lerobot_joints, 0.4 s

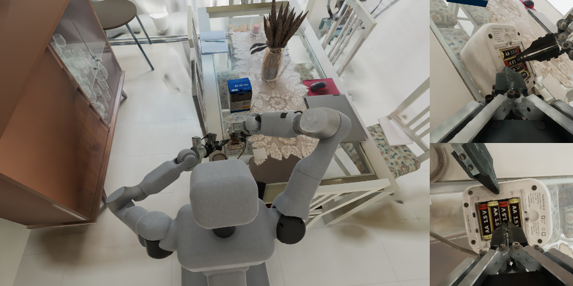R joints -103 -66 50 104 75 -14 -17, 541 -140 58, 36 19 -91, 93 -1 36, 5. L joints 15 -52 34 -107 -87 20 -17, 532 -91 58, 54 -76 -38, -59 -65 47, 0. Camera -155 23 1143, 53 -3 -85, -9 -100 -3
{"right_j1.pos": -103.1, "right_j2.pos": -66.0, "right_j3.pos": 49.9, "right_j4.pos": 104.2, "right_j5.pos": 75.4, "right_j6.pos": -13.9, "right_j7.pos": -17.3, "right_grip.pos": 6, "left_j1.pos": 15.5, "left_j2.pos": -51.8, "left_j3.pos": 34.2, "left_j4.pos": -107.2, "left_j5.pos": -87.3, "left_j6.pos": 19.8, "left_j7.pos": -16.6, "left_grip.pos": 0}

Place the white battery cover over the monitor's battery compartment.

{"right_j1.pos": -96.3, "right_j2.pos": -64.5, "right_j3.pos": 46.4, "right_j4.pos": 107.0, "right_j5.pos": 65.2, "right_j6.pos": -7.8, "right_j7.pos": -24.3, "right_grip.pos": 51, "left_j1.pos": 15.1, "left_j2.pos": -46.5, "left_j3.pos": 31.6, "left_j4.pos": -113.3, "left_j5.pos": -91.4, "left_j6.pos": 21.6, "left_j7.pos": -18.2, "left_grip.pos": 0}
